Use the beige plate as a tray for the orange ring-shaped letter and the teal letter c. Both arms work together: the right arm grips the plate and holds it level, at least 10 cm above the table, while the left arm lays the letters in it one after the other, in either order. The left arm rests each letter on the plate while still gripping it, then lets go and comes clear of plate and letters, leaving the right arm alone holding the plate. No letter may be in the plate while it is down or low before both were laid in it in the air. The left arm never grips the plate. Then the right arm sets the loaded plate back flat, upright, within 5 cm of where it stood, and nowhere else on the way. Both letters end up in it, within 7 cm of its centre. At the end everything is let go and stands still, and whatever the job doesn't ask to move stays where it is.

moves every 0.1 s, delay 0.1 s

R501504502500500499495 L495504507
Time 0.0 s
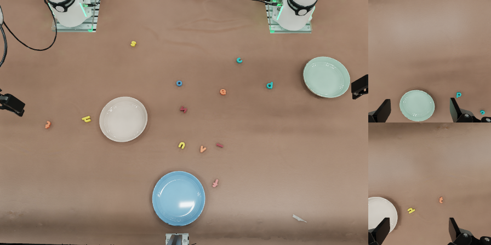C572 R376674314495600495402496519088e369599436 L626665318507600506401506514088e626600432

R503507503500500499495 L491508513
R506515507500499497491 L479518530499499500492
R510522509499498495495 L469525545499499501492
R515531514499498493491 L459532562498498501489
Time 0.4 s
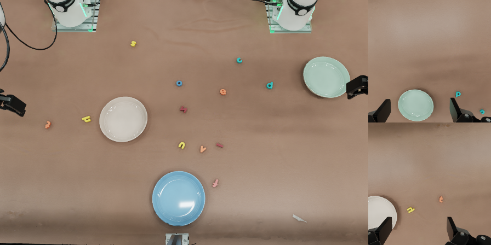C572 R376676315495600496402496519082e369599436 L623669320507599507401506514085e626599434

R519537519499497491495 L453535574497498501500
R522542525499496489491 L452537581497497502493
R523543528499496488495 L453538584496496502500
R524544530499496487491 L455539583496496503493
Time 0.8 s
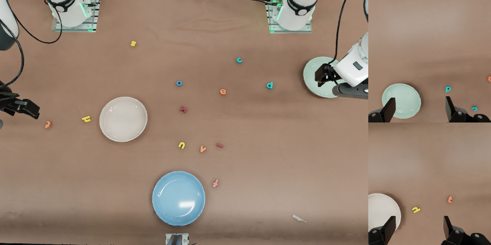C572 R381690317503600497401503516072e369599437 L609680337507599507401506514075e625595448

R523543531498496487495 L456540581496496503500
R523543530498496486491 L457540579496496503492
R523542529498496486495 L457540577496496502500
R523542527498496486490 L457541575496496502492
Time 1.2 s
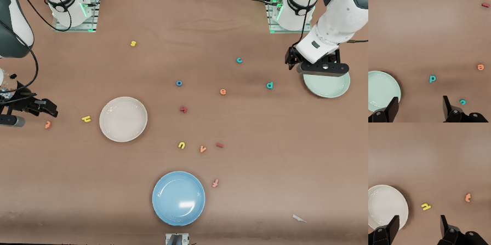C572 R388706324516599497402516512063e369598438 L594693360505600506401504511068e625593465

R522542525498496486495 L458542573495495502500
R522544521498496487490 L460545571495495503493
R522546518498497487495 L462548568495496503500
R521547513498497488490 L465552564496496503493
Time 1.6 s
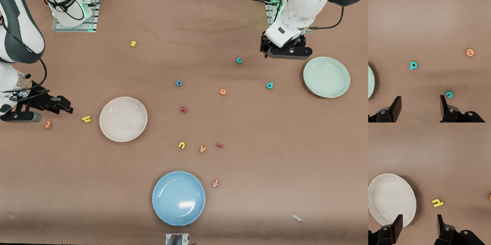C572 R395720332529596498405529508053e370599437 L580708380503600505400503508060e626594475

R521547510499497489495 L466555561496496502500
R519543506499497490491 L469560555496496502493
R518539503499498491495 L471565550497496502500
R516533500499498492491 L477567539498497502492
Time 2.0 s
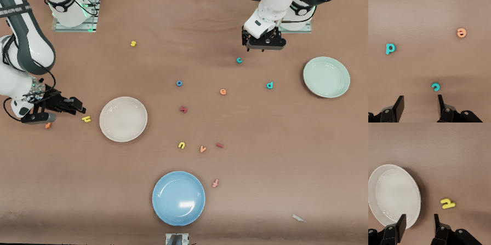C572 R402734336540592499408540504044e371601431 L569725398501600501400501506053e625595478

R515529498498499493495 L481569530500497501495
R513522496498500494493 L486563519501497501493
R511518494498500496500 L489556512502497501500
R509512493498500497500 L492543506
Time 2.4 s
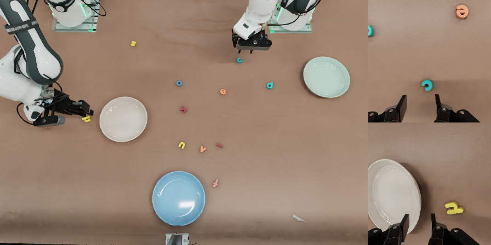C572 R406744338545589500411545503035e371605425 L564744407500600499400500504045e619594468

R508507492498500497500 L496532501
R506503491498501498500 L498518498
R504500492 L497508497
R502499492 L496501496
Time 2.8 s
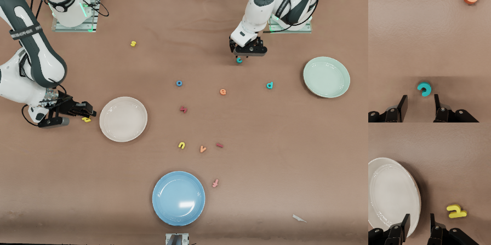C572 R407747338545589501411545502034e372606423 L564754409500600501400500503044e613595455

R502499493 L496498496
R502499493 L496498496
R502499493 L497498497
R502499494 L498499497
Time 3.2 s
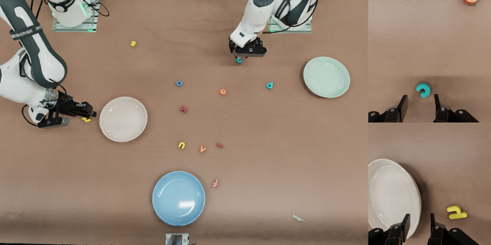C572 R407746337545589500411545503034e372607423 L563754409500600501400500503044e613595454

R501500496 L499499498
R501501498
R500501499
hold
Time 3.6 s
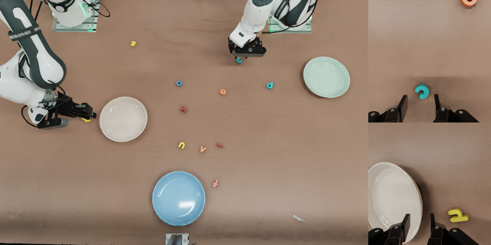C572 R408746336546589499412546503034e371607423 L563754408500600500400500503044e613595454

hold
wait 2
R503504501 L500503500
R506509502 L500506499
R511517503 L499511498
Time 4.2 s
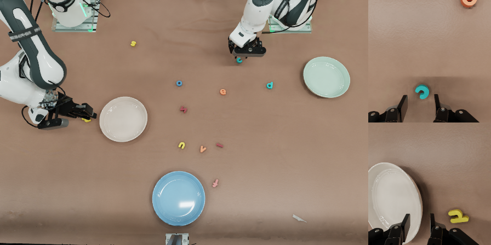C572 R408747336547588498412547503034e372607422 L563754408500600500400500503044e613595454

R514524504 L499517498
R514528503 L499519499
R514528502 L499520500
R511523500 L499517500
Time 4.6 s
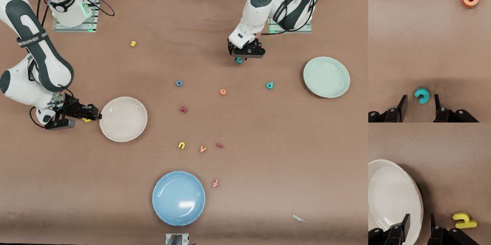C572 R412753337547588498412547503034e372610419 L563757407500600498400501503044e612596449

R509517498 L499513499
R506509498 L499509499
R504503498 L499505499
R502500499 L500503499
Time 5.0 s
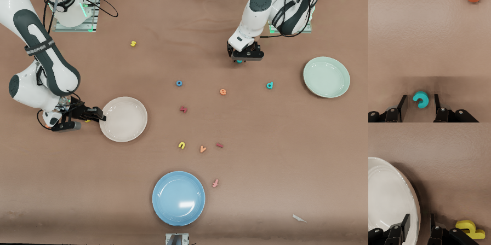C572 R414758337547588499412547503034e373613415 L563760408500600500400500503044e611598444

R502499500 L500502499
L500502499
L500502500
L499502501
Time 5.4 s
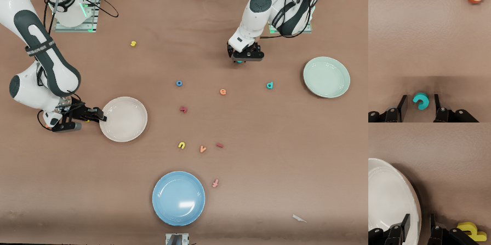C572 R414758337547588499412547503034e374613415 L563760407500600500400500502044e610598443

L499502501
R497499501 L499501501
R497499501
R498499501
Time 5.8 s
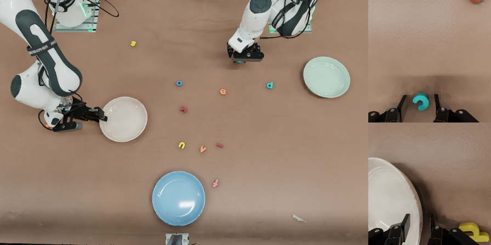C572 R415758337546589499412547502034e374613415 L563761407500600500400500503044e610598443

hold
hold
R500499501
R500499501
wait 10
R500499501500500499466 L500499500500500500460
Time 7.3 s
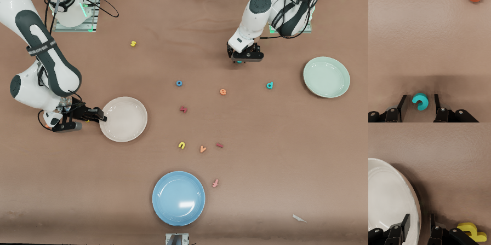C572 R414758336546589498411546503034e374613415 L563761407500600500400500503044e610598443

R500499501500500499466 L500499500500500500460
R500499501500500499466 L500499500500500500460
R500499501500499500482 L500499500500500500471
R499499501500499500494 L500499500500500500476
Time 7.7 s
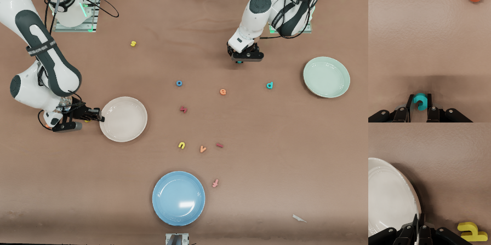C572 R415758337547588499412547503006e374613415 L563761407500600500400500503024e610598443

R499499500500499500495 L500499500500500500476
R499499500500499500495 L500499500500500500476
hold
hold
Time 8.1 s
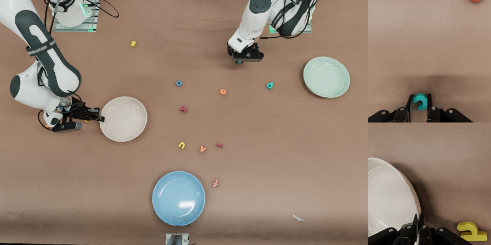C572 R414758337547588499412547503005e374613415 L563761407500600500400500503024e610598443

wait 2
R500493500 L500490500
R500487500 L500481500
R500474500 L501459500
R499463502 L504439499
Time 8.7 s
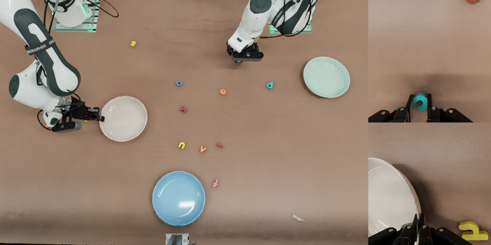C572 R415756336548588499412548502005e374612417 L562759408499600502400499502024e611597447

R504448507 L502418495497501499490
R509438513 L499405493496501499490
R523437523 L486403490496501499490
R533440532501501503495 L475406487497500500490
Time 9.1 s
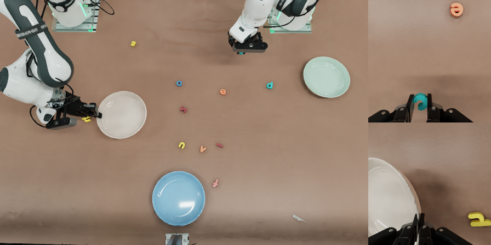C572 R417742336549587499413549501005e373606425 L560738406500600502400500503024e618594468

R546453542501501503495 L457423479
R554465547501501503495 L443440473
R558479550501501503495 L430465465
R559488547500502504495 L423484458502498498490
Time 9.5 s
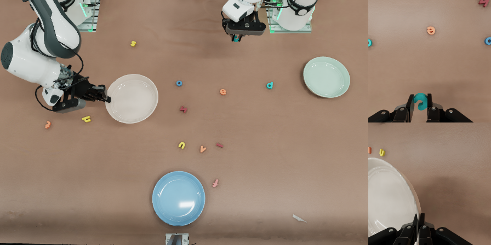C572 R432726347550587500413550501005e375598439 L548712402498600498400498505024e623595480

R554496541499502503495 L417501453503498497490
R550500535499503503495 L413510450505498497490
R541501527499503502495 L410514448506497498490
R535501520499504501495 L409514447506497499490
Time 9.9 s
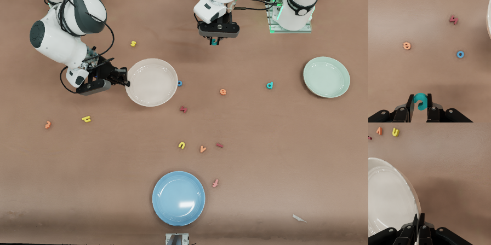C572 R449724361547588501412547500005e377596446 L525707392499600496400499506024e614595461

R526500513499504500495 L412514447505497499490
R520499508499504500495 L415514450503497499490
R513498502499504499495 L426523457502497498490
R509498499499504499495 L438533461501497498490
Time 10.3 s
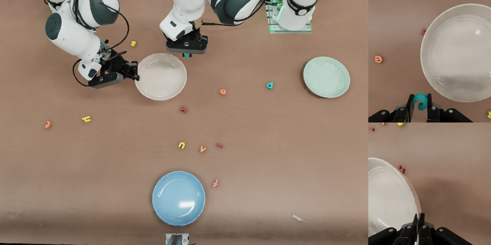C572 R456724367546589502411546500005e379596448 L500708380498600499400498506024e602603435

R506498497499504499495 L458542469501497497490
R506498497499504499495 L473548475500496497490
R506498497499504499495 L487544480499496497490
R506498497498504499495 L494538483498497497490
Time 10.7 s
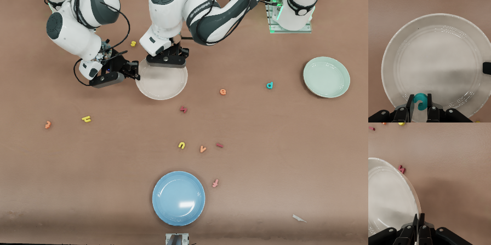C572 R456724367546589501411546500005e379596448 L487717375498600502400498506024e592614423

R505498499499503500495 L497530484497497498490
R504499500 L498525485497497498490
R503499501 L499521486497497498490
L499519487497497498490
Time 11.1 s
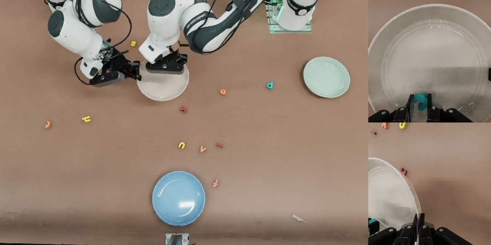C572 R458724366547588499412547502005e379596448 L486723375499600503400499505024e590618420

L498517487497497499490
L498516487497497499490
L499515487497498498490
L500515488497498498490
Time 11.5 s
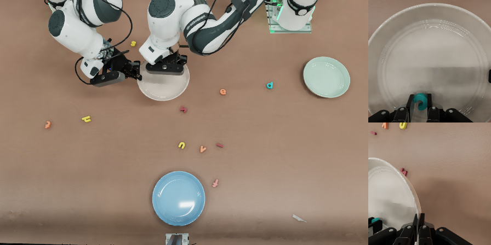C572 R458724366547588499412547503005e380596448 L486724374498600503400498505024e590618420

L500515488497498498490
L498513490498498499490
L497509493
R500500500 L500500500500500500490
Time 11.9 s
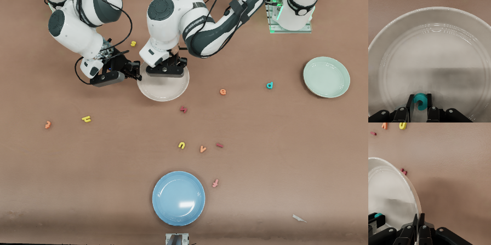C572 R458724366547589499412547503005e380596448 L486726372500600501400500504024e589619419

R500500500500500500495 L500500500
hold
hold
L501499501500500500514
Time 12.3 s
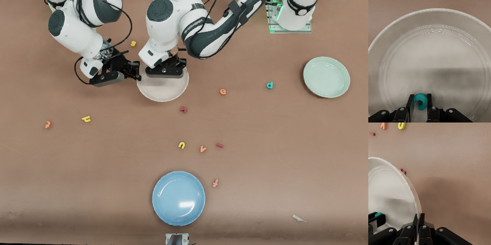C572 R457724366546589498411546503005e380596448 L485727372500600501400500503024e588620418

L501499501500500500513
L501499501500500500513
L501499501500500500508
L501498501
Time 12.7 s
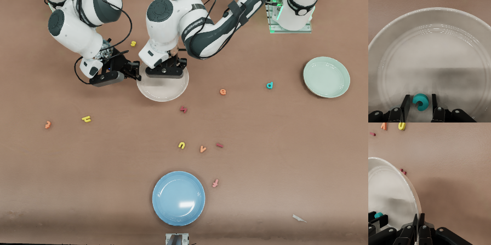C572 R457724366546589498411546503005e380596448 L485727372500600501400500503037e588620418

L501498501
L501498501
L501498501
L501498501
L501498501
L501498501
L501489501
L501480501
L508464501
L516450501
L536452502
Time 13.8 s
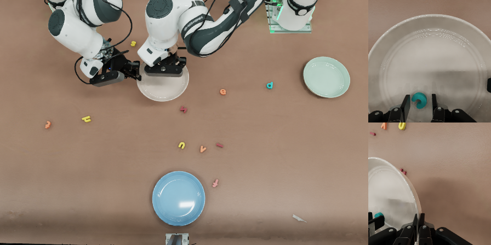C572 R458724366546589498411546503005e380596448 L485723371499600499400499503037e589618420

L552458503
L575475504503501500500
L593490506503501499500
L602504507
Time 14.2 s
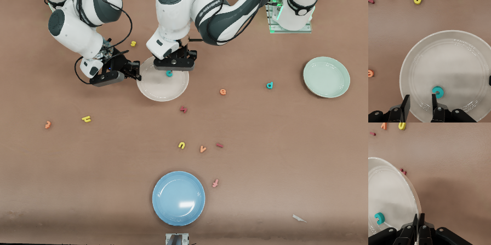C572 R458724366546589498411546503005e380596448 L497711368500600499400500503037e597610425

L605512509
L598527510
L590540510
L572557510500500501505
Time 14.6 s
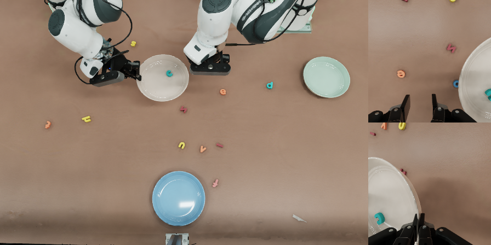C572 R458724366546589498411546503005e380596448 L524715367501600500400501503037e608601435

L556570510500500502505
L536573510501500502506
L522573507
L511564503
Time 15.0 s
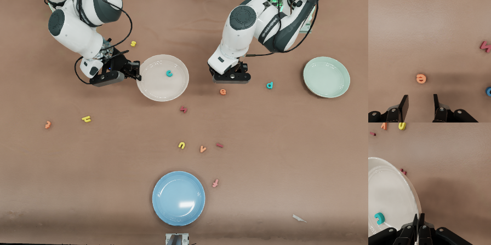C572 R458724366546589498411546503005e380596448 L541734369500600499400500502042e611600435

L503557501
L499543501
L499531501
L499517499
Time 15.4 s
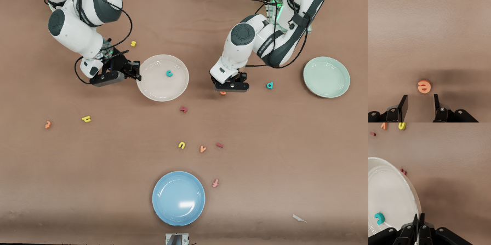C572 R458724366546589498411546503005e380596448 L543751370500600501400500504043e609605426

L499507497
L500502496
L500500496
L500501497
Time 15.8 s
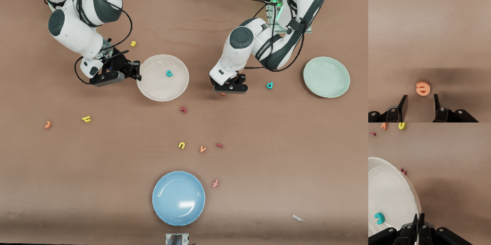C572 R458724366546589498411546503005e380596448 L543753370499600501400499504043e608607424

L500501497
hold
hold
hold
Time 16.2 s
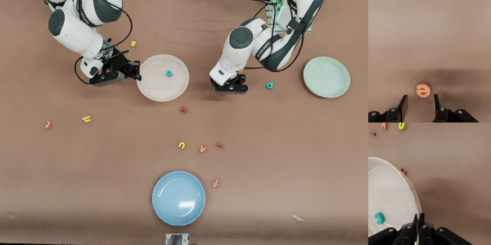C572 R458724366546589498411546503005e380596448 L543753369500600500400500503043e608607424

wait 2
L499506499
L499511498
L498517498
L497521497
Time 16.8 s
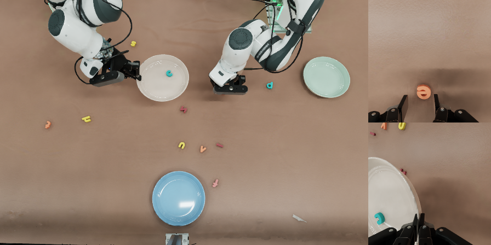C572 R458724366546589498411546503005e380596448 L543755369500600500400500503043e607608422

L497520498
L497516499
L497509499
L498503499
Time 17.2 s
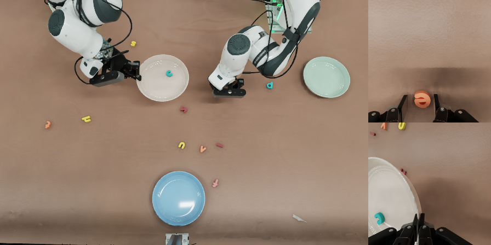C572 R458724366546589498411546503005e380596448 L543761368500600501400500503043e606611419

L499499499
L499498499
L500498499
L500498500
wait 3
L501498500
L501498500
L501498500
L501498500
L501498500
L501498500
L501498500
L501499500
L501499501
hold
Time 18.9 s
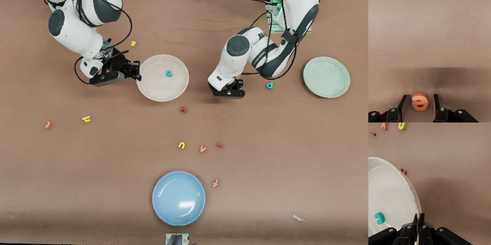C572 R458724366546589498411546503005e380596448 L542761368500600500400500503043e605611418

hold
L501500501
L502500502
L502500502
L502500502
L502500502
L501500501500500500460
L501500501500500500460
L501500501500500500460
L500500500500500500473
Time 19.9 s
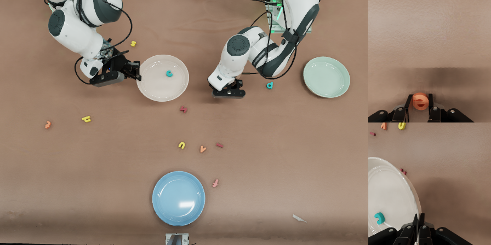C572 R458724366546589499411546503005e380596448 L542761368500600500400500503026e605611418

L500500500500500500476
L499500500500500500476
L499500500500500500476
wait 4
L500492499
L500484499
L500464500
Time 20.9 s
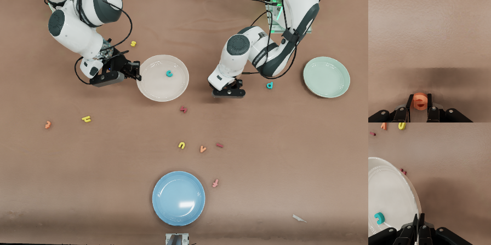C572 R458724366546589499411546503005e380596448 L542761368500600500400500503024e606610419

L500447502
L497428503
L496416503
L487413501
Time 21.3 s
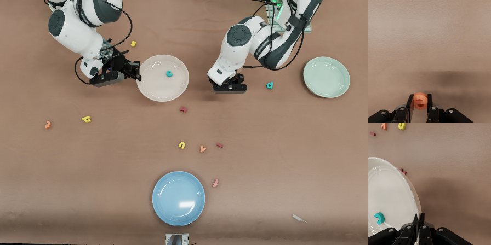C572 R458724366546589499411546503005e380596448 L541747367501600499400501501024e608605427

L478414500
L459425497503502502490
L444437495504502502490
L427457492505502503490
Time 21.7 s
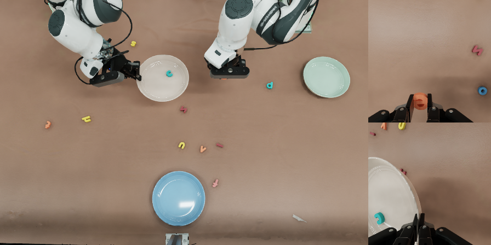C572 R458724366546589499411546503005e380596448 L536720367503600496400503502024e611599440

L414473490505501503490
L406492487506501503490
L403505482506501501490
L408516479506500501490
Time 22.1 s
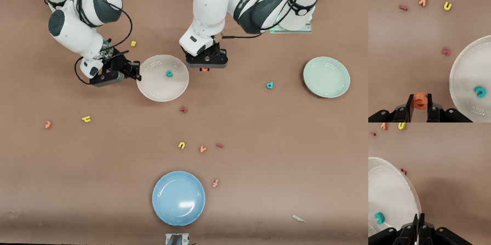C572 R458724366546589499411546503005e380596448 L515707367501600495400501503024e606602436

L414522478506500501490
L430533478505500501490
L444540480505500500490
L463543483504499500490
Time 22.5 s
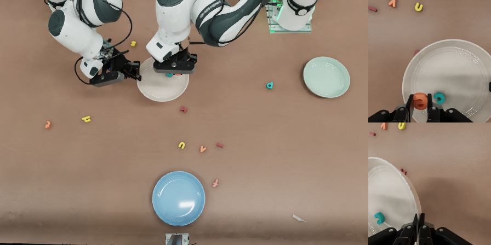C572 R458724366546589498411546503005e380596448 L492711364500600497400500504024e594613423

L476542486503499500490
L486536488
L490529489
L492523490
